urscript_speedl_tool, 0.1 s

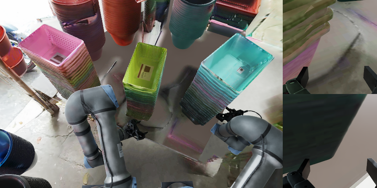R 613 1165 503, -29 47 84, 94 0 33, 88. L 37 1163 360, 70 57 42, 51 0 -86, 87. Camera 1188, 2 88 47, 100 -2 0

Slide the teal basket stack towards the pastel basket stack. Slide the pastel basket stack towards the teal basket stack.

speedl(in_tool([0.015, -0.003, -0.002, -0.01, 0.04, -0.01]), a=5) # right
rq_move(0) # right
speedl(in_tool([0.006, -0.006, -0.003, 0.00, 0.00, 0.00]), a=5) # left
rq_move(1) # left
